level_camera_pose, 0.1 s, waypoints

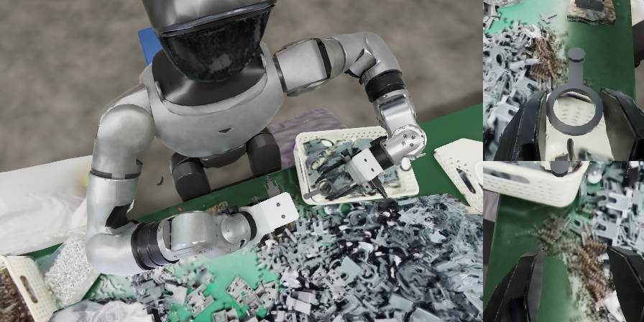R 75 548 46, 62 74 25, 38 0 -93, 39. L 171 548 96, -74 55 -39, -47 -2 88, 32. Camera 668, 0 96 27, 100 0 0
R519637261562574525538500407039 L543637274426555461453498588032

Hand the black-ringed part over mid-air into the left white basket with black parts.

R515638262562574526538501408068 L546639277426554460451499587000
